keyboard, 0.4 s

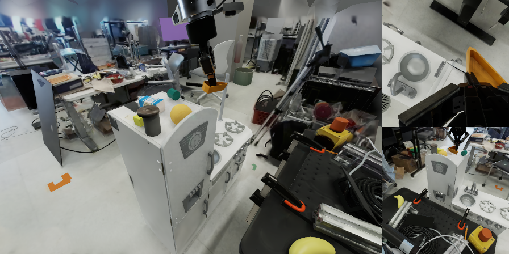R 67 153 467, 29 96 -7, -18 -2 -98, 2. Camera 367, 0 57 82, 100 0 0

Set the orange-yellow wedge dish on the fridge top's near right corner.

> a23 f50 w16 e2 x2
